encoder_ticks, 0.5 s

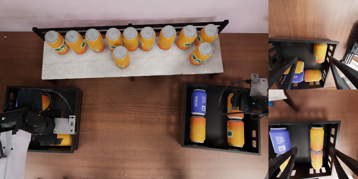R joints -25 114 100 -64 1 -19, 390 -432 142, 18 -10 -98, -11 -99 8, 85. L joints 12 97 81 -80 4 98, 276 295 145, -9 -8 -99, -99 -8 10, 80. Camera 297 -4 849, 19 2 -98, 1 -100 -1
1758,3346,3190,1314,2060,1830,85,2181,3151,2969,1140,2089,3158,80

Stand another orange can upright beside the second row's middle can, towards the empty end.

1741,3404,3230,1304,2077,1815,86,2187,3141,2893,1157,2016,3209,80
